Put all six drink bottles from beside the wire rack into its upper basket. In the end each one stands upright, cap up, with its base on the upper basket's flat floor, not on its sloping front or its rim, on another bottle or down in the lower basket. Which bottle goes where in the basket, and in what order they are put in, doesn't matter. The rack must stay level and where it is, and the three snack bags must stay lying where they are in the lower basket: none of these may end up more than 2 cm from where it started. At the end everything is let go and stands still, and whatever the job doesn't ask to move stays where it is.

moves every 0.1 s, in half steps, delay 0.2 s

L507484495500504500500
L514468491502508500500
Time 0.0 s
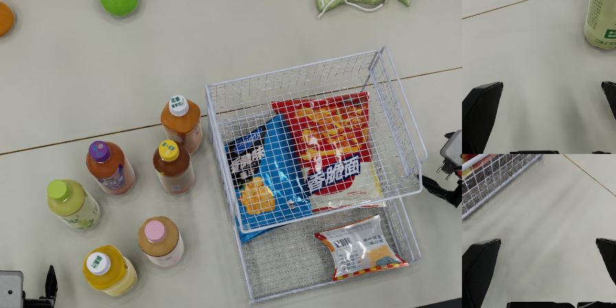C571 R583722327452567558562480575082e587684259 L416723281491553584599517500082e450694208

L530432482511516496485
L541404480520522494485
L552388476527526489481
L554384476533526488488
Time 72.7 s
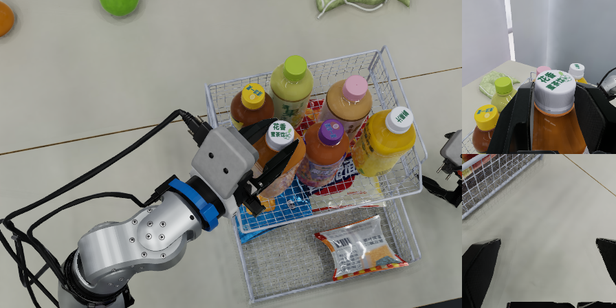C571 R583722327452567558562480575082e587684259 L514643306572511568568500427029e457668263

L495556524500486500490
L494536519500488500490
L495532515500490500490
L496532511498494500490
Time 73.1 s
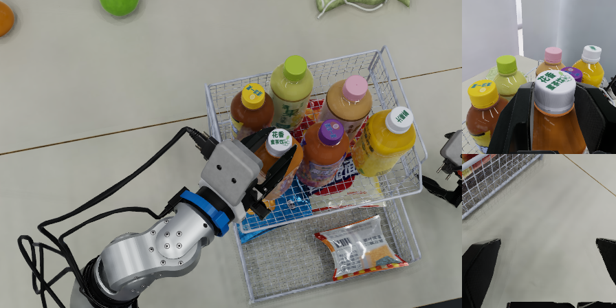C571 R583722327452567558562480575082e587684259 L514652308567510574574501433029e458676261

L495536513498494500490
L496530511498494502490
L496526511
L496526509
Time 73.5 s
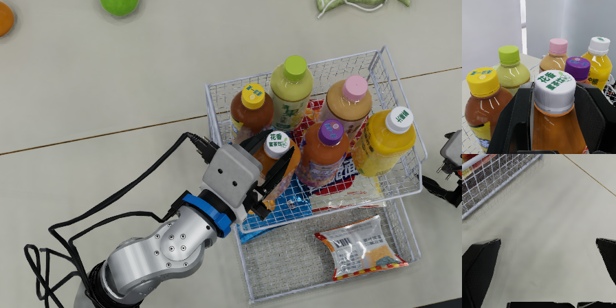C571 R583722327452567558562480575082e587684259 L514656309566510575575501434029e458679260

L496528511
L498528510
L498520510e509520496
L496514507498496500519
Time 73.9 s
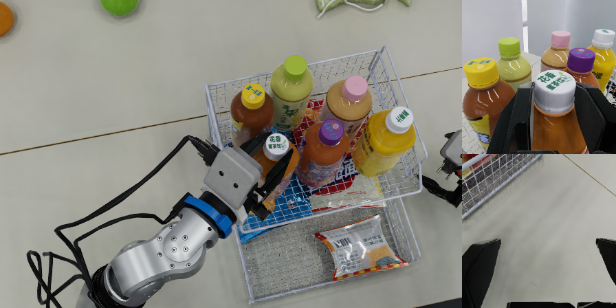C571 R583722327452567558562480575082e587684259 L514659310565510575575501434029e458681259

L494512507498496500519
L490512508498494502516
L494524507493496503500
L494526507493496503500
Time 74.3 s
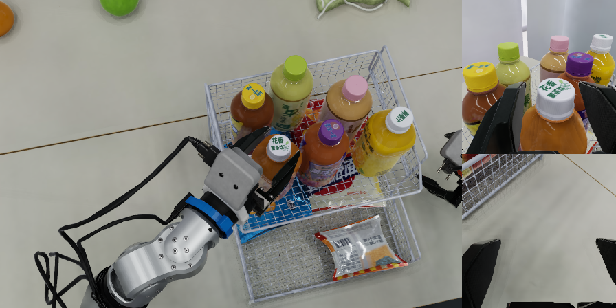C571 R583722327452567558562480575082e587684259 L515657309566507575575501434046e459683259

L494522507493496503500
L497514505
L500508502
L500506502
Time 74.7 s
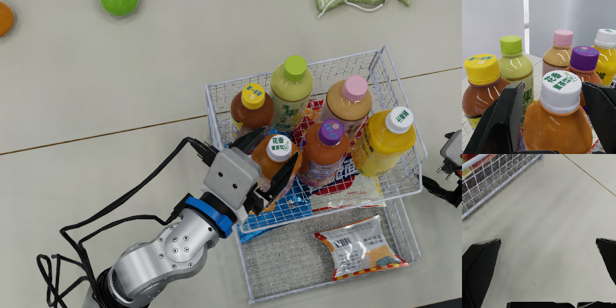C571 R583722327452567558562480575082e587684259 L514660310564509576576500435047e459684258

hold
hold
hold
hold
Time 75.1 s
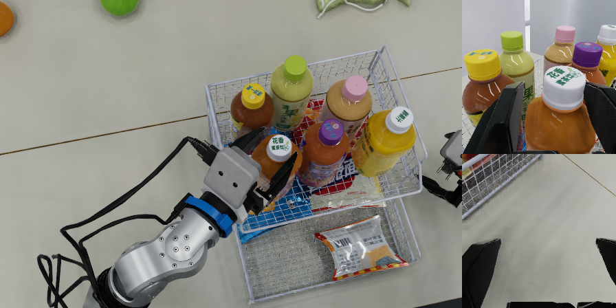C571 R583722327452567558562480575082e587684259 L514661310564510576576500436047e459683258

L491482494
L482466488
L457438493502510498507
L434420505505516495507
L432428514506514493507
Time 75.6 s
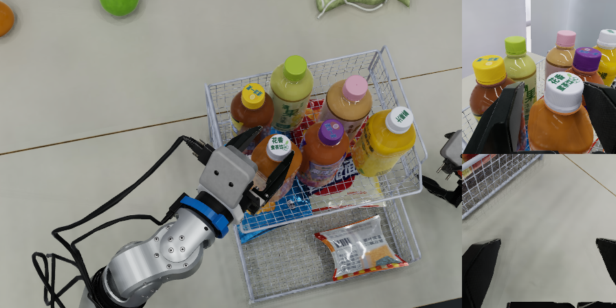C571 R583722327452567558562480575082e587684259 L511656309565510575575501434049e457680258

L450444516506512491500
L473466511506506493500
L484480507505502497500
L496488501
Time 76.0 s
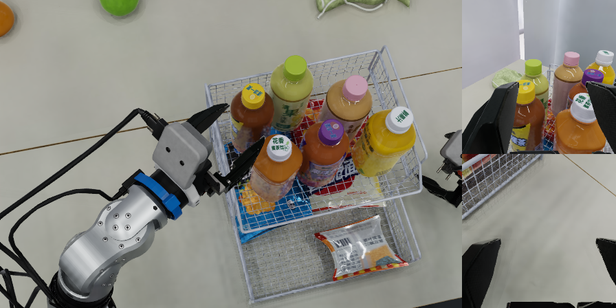C571 R583722327452567558562480575082e587684259 L501646312571506570571499429056e452674257

L496490499
L498490500
L498492498
L498494498
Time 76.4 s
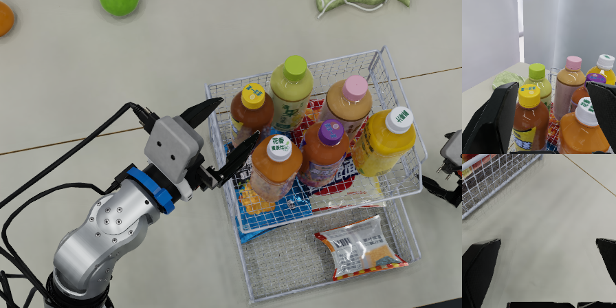C571 R583722327452567558562480575082e587684259 L501646312571505570570499429056e452673257

hold
hold
hold
hold
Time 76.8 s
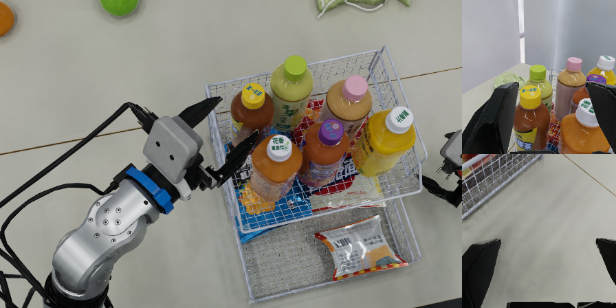C571 R583722327452567558562480575082e587684259 L501645312571505570570500429056e452673257

hold
hold
hold
hold
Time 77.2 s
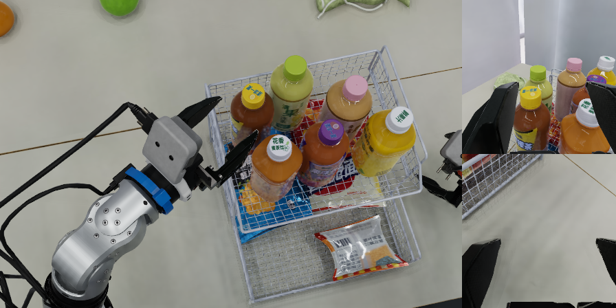C571 R583722327452567558562480575082e587684259 L501645312571505570570500429056e452673257

hold
hold
hold
hold
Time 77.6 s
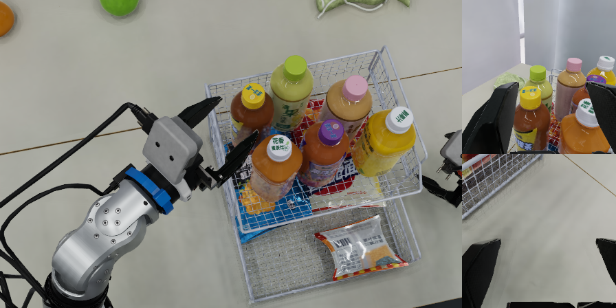C571 R583722327452567558562480575082e587684259 L501645312571505570570500429056e452673257

hold
hold
hold
hold
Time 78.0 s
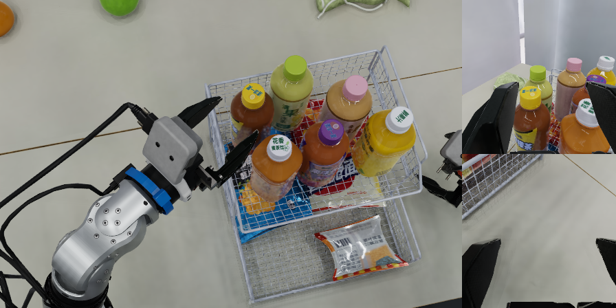C571 R583722327452567558562480575082e587684259 L501645312571505570570500429056e452673257

done
